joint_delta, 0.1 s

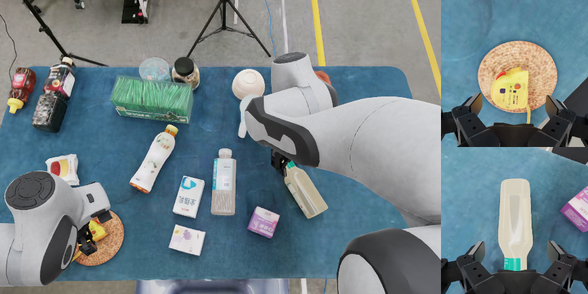R joints -5 26 12 -115 -18 111 121, 482 -241 91, -43 -26 -86, -53 85 0, 85. L joints 32 -18 -28 -175 2 154 13, 267 312 86, -11 14 -98, -81 -59 0, 85. Camera 223 -39 846, 37 2 -93, 8 -100 1

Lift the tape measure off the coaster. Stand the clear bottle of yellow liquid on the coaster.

R499499500499501500499500 L532520489507527507477499
